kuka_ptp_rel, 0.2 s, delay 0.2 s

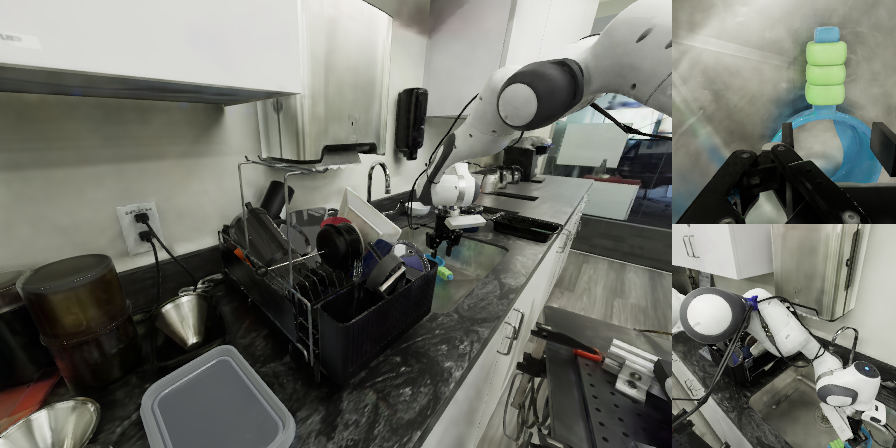R joints -22 60 -25 -89 35 141 -26, 488 -470 -49, 0 0 -100, 64 77 0, 60. Camera 305 480 402, 54 -77 -34, -82 -58 -1

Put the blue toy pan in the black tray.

PTP_REL {A1 -0.88, A2 2.30, A3 1.17, A4 1.31, A5 0.53, A6 1.19, A7 -0.31}
